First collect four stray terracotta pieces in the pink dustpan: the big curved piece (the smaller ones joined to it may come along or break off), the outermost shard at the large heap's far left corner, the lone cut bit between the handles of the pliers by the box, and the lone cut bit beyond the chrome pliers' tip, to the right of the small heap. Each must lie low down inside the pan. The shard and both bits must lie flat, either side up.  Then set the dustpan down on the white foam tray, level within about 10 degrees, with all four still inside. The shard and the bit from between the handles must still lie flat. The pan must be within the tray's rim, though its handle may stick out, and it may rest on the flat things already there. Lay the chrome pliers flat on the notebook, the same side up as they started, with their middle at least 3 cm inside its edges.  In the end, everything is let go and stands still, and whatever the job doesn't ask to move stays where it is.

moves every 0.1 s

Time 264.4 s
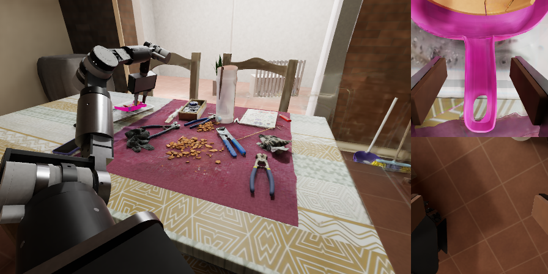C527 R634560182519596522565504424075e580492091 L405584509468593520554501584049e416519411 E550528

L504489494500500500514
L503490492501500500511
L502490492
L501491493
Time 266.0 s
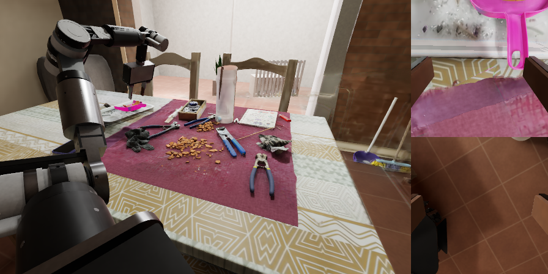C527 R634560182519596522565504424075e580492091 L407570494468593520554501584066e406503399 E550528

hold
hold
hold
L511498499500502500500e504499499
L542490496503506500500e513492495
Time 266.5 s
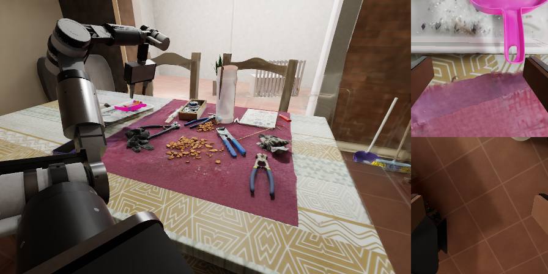C527 R634560182519596522565504424075e580492091 L412568493469592522556499583066e408502398 E550528

L581483488505510500500e524483489
L614482473506515500500e535479484
L635488453507519501500e543476479
L641498430506522503500e549477476
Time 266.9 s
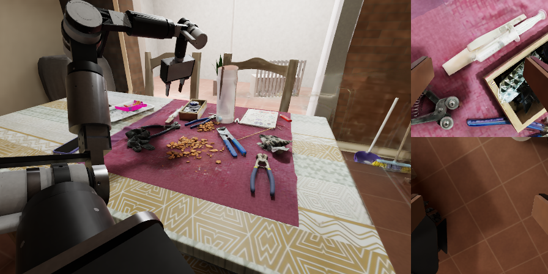C527 R634560182519596522565504424075e580492091 L465562477476589538575492566067e424493390 E550528

L635513410505523504500e553482475
L617527397503523505500e553486474
L591536394501523506500e549491476
L562538403501519506500e542495479
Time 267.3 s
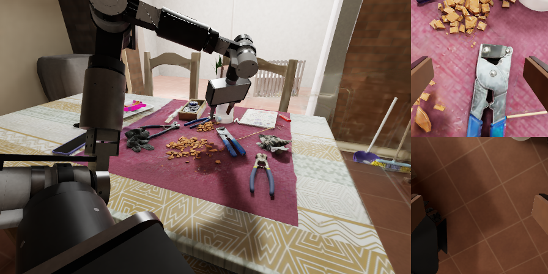C527 R634560182519596522565504424075e580492091 L513574433485586548593496536067e444487380 E550528

L537532424500514505500e532498483
L518520456499509504500e519500490
L506508485500503502500e507501497
L501502498
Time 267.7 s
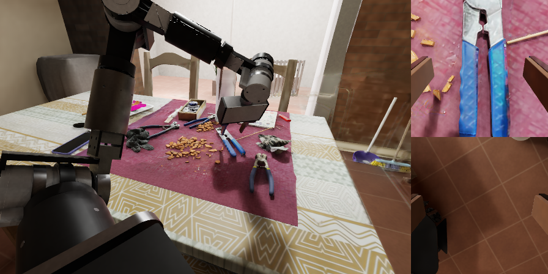C527 R634560182519596522565504424075e580492091 L520581417486586550597501526067e453487376 E550528

hold
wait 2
L500506503
L500511506
L499512507
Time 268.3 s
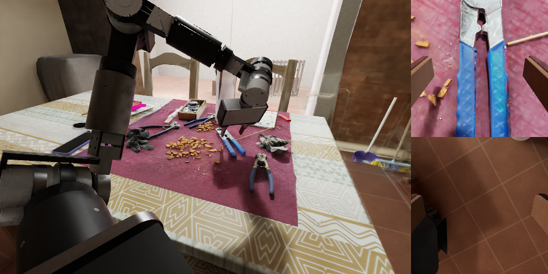C527 R634560182519596522565504424075e580492091 L520584419486586550597501526067e453488378 E550528

L499507505
L500507505
L500511506
L499513506
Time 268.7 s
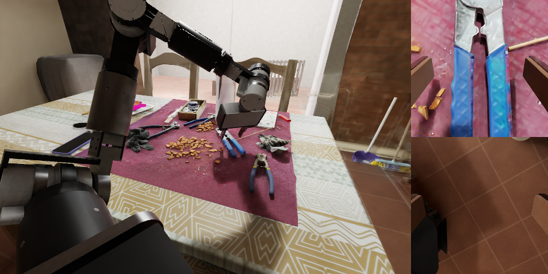C527 R634560182519596522565504424075e580492091 L520588421486586550597501526067e454490380 E550528

L499512507
L499512507
L499507503
L499507502500499500496
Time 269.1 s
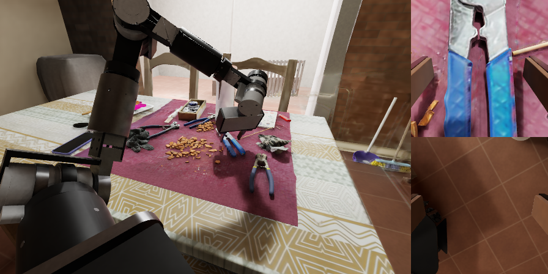C527 R634560182519596522565504424075e580492091 L520592423486586550596501526066e455491382 E550528

L499510504
L499507503500500500460
L500502501500500500460
L500500500500500500460
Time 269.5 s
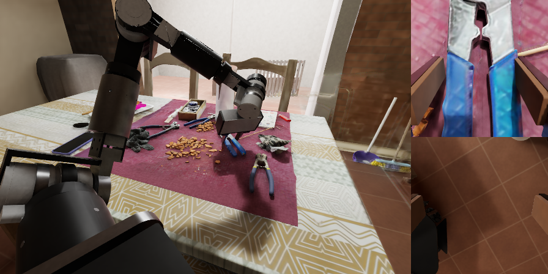C527 R634560182519596522565504424075e580492091 L519594424486586550596500527049e455492382 E550528

L500500500500500500460
L500501500500500500460
L500495500
L500488500
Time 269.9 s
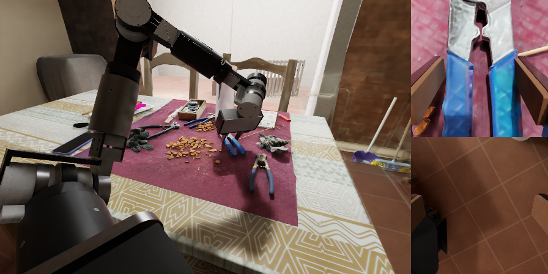C527 R634560182519596522565504424075e580492091 L519593424486586550596501527049e455492382 E550528

L500492500
L500492500e495500502
L500488500e494499502
L501487500
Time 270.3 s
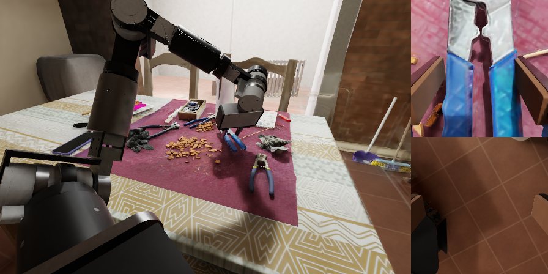C527 R634560182519596522565504424075e580492091 L519589424486586550596501527049e453491382 E550528

L501486500
L500486500
L500486500
L501486500
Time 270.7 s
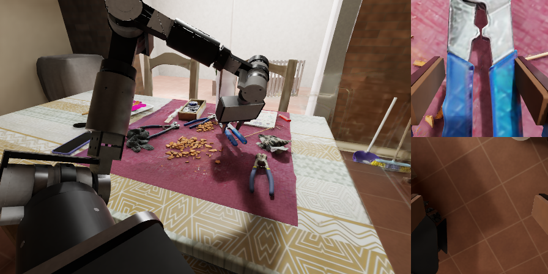C527 R634560182519596522565504424075e580492091 L519583424486586550596501527049e452490381 E550528

L501493500
hold
hold
hold
L502500501500501500490e499501501
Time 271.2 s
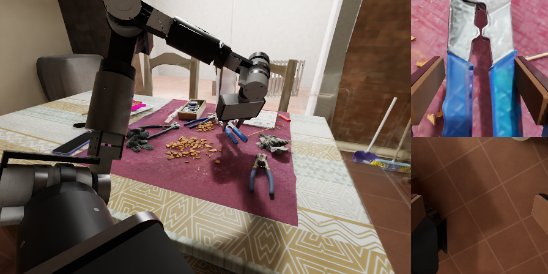C527 R634560182519596522565504424075e580492091 L519581424486586550596501526049e452490381 E550528

L509499505499503499490e502503504
L518499510498506499490e505507506
L525499514497509500490e509511509
L531499519497511500490e512514512
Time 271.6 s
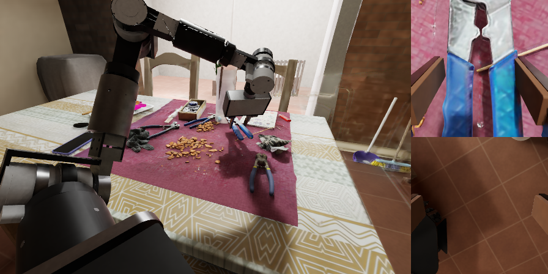C527 R634560182519596522565504424075e580492091 L529580430492587548599500515049e454493384 E550528

L535499523497512499490e513517513
L536499527498513499490e513519514
L536498531498514498490e514521515
L534499534499515498490e514523516
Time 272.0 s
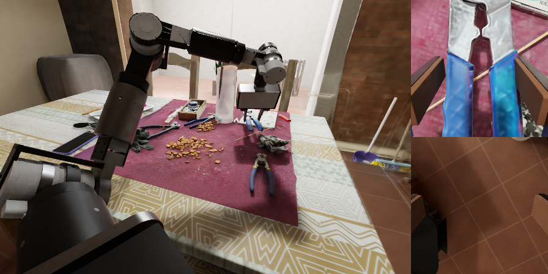C527 R634560182519596522565504424075e580492091 L545579443505589546600498493049e460501390 E550528

L531499537500514499490e515525516
L527500539500513499490e516527515
L522502540501513499490e514526514
L517503540502512500490e513526513
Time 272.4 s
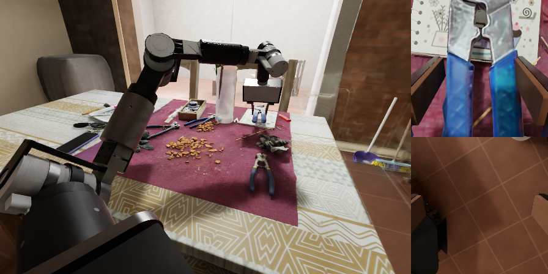C527 R634560182519596522565504424075e580492091 L556578460516588545596497471049e466512396 E550528

L512504539502510500490e512526512
L508505536503509500490e509523510
L504505531503507501490e508520508
L501505526502505501490e507517506
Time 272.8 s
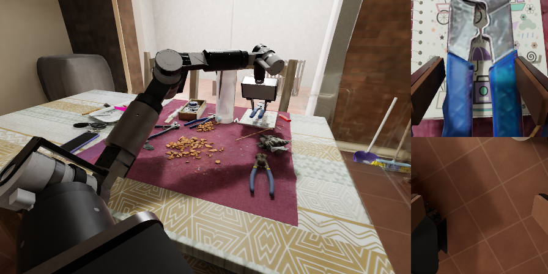C527 R634560182519596522565504424075e580492091 L559580475521586546591500459049e469521401 E550528

L500504519502504500490e504512504
L500503511e502507503
L500501504e502503501
hold
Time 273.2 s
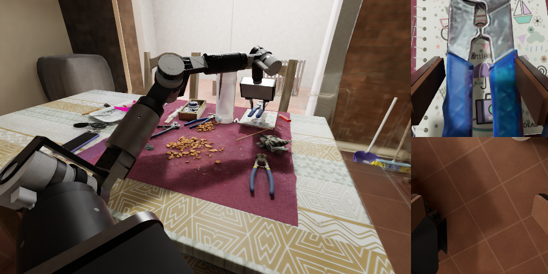C527 R634560182519596522565504424075e580492091 L559580479522585547590500457049e470524402 E550528

hold
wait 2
L500512500e498504503
L500532500e494509508
L499535500e494510508
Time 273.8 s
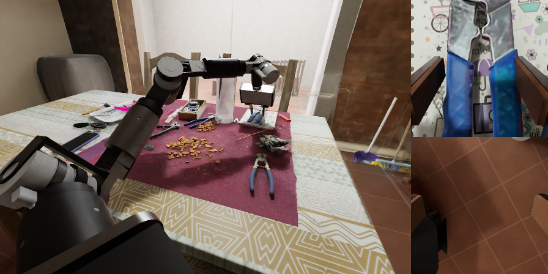C527 R634560182519596522565504424075e580492091 L560588479523585547590500457049e469526404 E550528

L498517500e498505504
L499504500
hold
hold
hold
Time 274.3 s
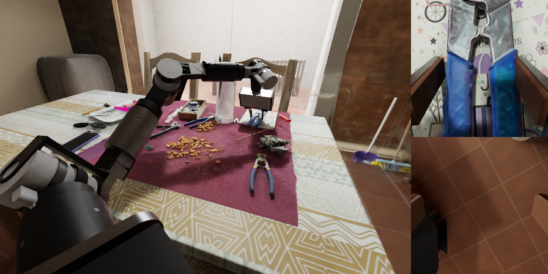C527 R634560182519596522565504424075e580492091 L559591479522585547590500457049e468527404 E550528

L500500500500500500517
L500500500500500500517
L500500500500500500510
hold
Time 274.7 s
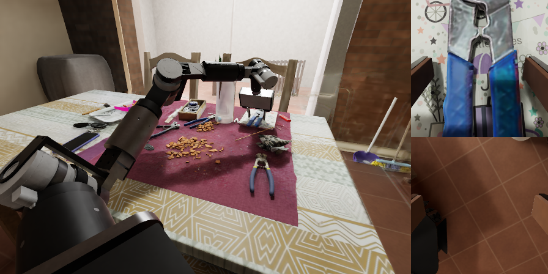C527 R634560182519596522565504424075e580492091 L559591479522585547590500457066e468527404 E550528

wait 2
L499495498
L498489496
L499490497
L499490496
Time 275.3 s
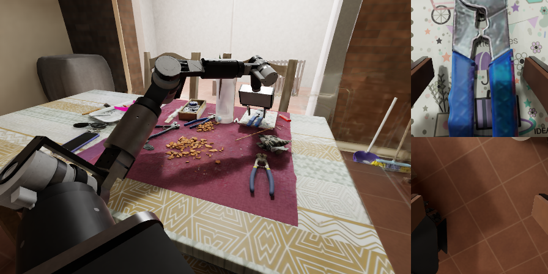C527 R634560182519596522565504424075e580492091 L558588478522585547590500457066e467525404 E550528

L499488495
L499487496
L498487496
L498487495
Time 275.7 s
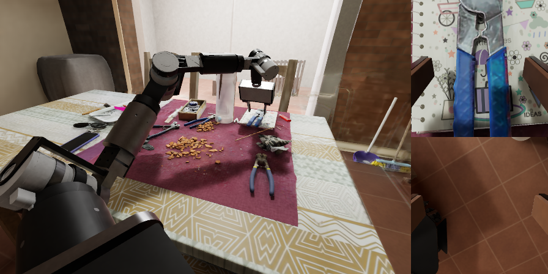C527 R634560182519596522565504424075e580492091 L558582476522585547590500457066e466522403 E550528

L498488495500501500507
L498488495500501500507
L498487495
L499490497
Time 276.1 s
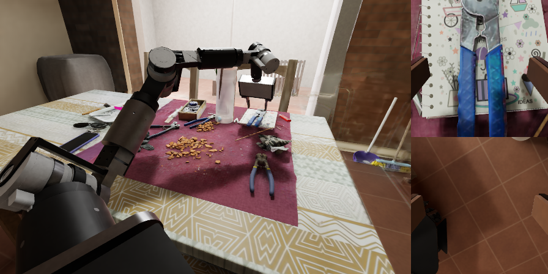C527 R634560182519596522565504424075e580492091 L557577474522586547590500456072e465519402 E550528

L500496499
hold
hold
hold
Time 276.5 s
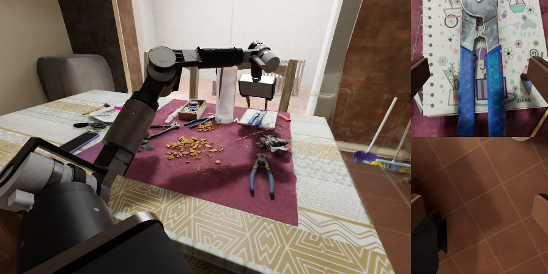C527 R634560182519596522565504424075e580492091 L557576474522586547590500456072e465519402 E550528

hold
hold
hold
hold
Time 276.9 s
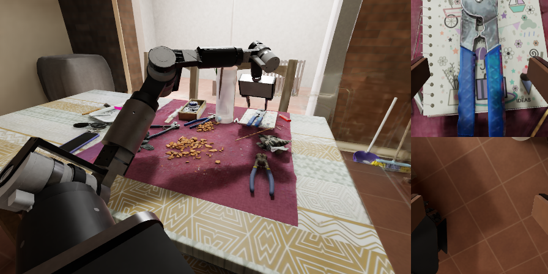C527 R634560182519596522565504424075e580492091 L557576474523586547590500456072e465519402 E550528

hold
hold
hold
hold
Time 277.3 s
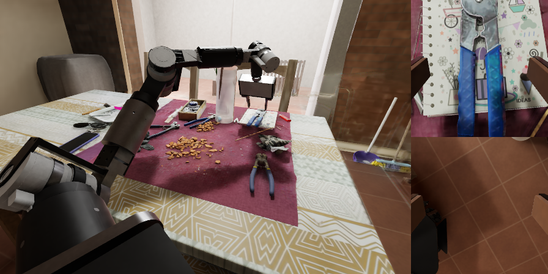C527 R634560182519596522565504424075e580492091 L557576474523586547590500456072e465519402 E550528

done
